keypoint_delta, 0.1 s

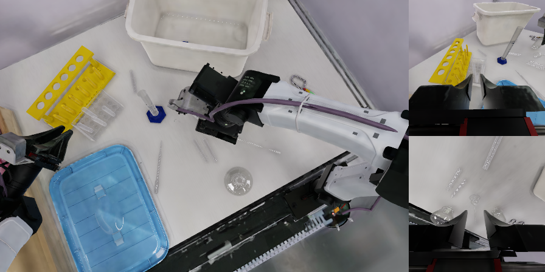R 53 660 164, -22 97 5, 29 1 96, 43. L -353 619 145, 44 10 89, 90 -2 -44, 23. Camera 741, -1 98 21, 100 1 0

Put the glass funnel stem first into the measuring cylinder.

R499506496511504493516503501 L500500500504500498496500502
